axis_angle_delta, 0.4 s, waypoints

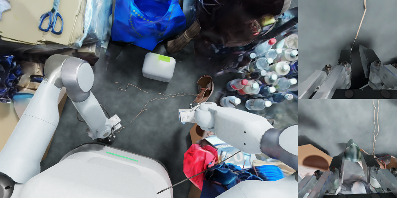R 332 -273 168, 6 2 -100, 94 34 7, 27. L 89 107 12, -24 -4 -97, -57 -81 17, 15. Camera 277 -67 1203, 6 1 -100, 26 -97 0

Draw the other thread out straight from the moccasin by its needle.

right position: 0.0 0.0 0.0; gripper: 0.0
left position: 0.0 0.0 -0.3; gripper: 0.1
